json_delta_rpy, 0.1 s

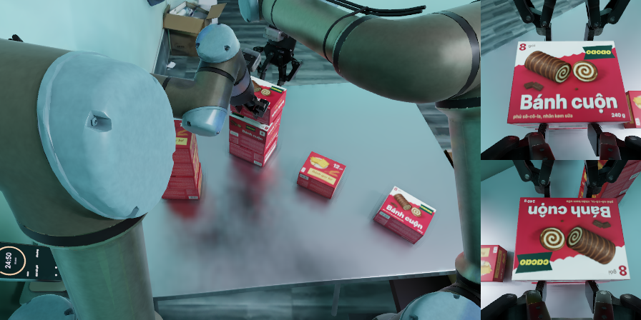R 652 -79 229, -36 22 -91, 51 86 0, 48. L 554 -19 229, 37 -22 -90, -51 -86 0, 48. Camera -111 8 884, 61 -1 -79, 0 -100 0

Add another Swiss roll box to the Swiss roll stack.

{"right": {"position": {"x": 0.4, "y": 1.0, "z": -3.7}}, "left": {"position": {"x": 0.1, "y": 0.9, "z": -3.9}}}
